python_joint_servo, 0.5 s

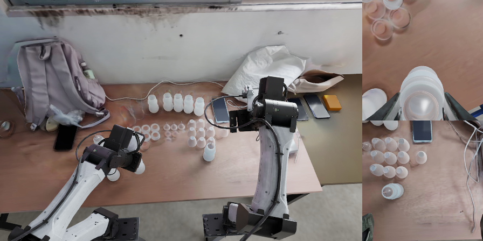R joints -13 76 99 -85 -5 -12, 267 -276 325, 48 -2 -88, 0 -100 2, 98. L joints -25 62 54 -59 0 0, 222 129 170, 37 -17 -91, -42 -91 0, 38. Camera -116 -43 933, 55 -2 -83, -5 -100 -1
right.servo_j([-0.232, 1.319, 1.723, -1.480, -0.091, -0.209])
right.gripper.move(0.098)
left.servo_j([-0.432, 1.074, 0.948, -1.024, -0.001, 0.007])
left.gripper.move(0.038)

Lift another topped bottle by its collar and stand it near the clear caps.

left.servo_j([-0.578, 1.178, 1.037, -1.014, -0.006, 0.002])
left.gripper.move(0.033)
